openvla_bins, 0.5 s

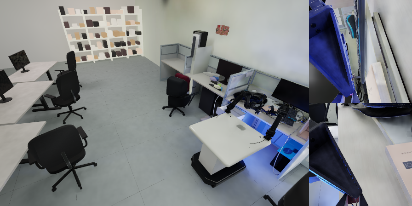R 1647 124 2150, -28 -17 94, 95 -15 26, 15. L 1635 115 2166, 91 31 -27, -6 75 66, 11. Camera 1719, 0 -83 -55

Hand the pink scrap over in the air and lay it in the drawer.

127 128 128 128 128 129 1 128 129 128 128 128 129 76
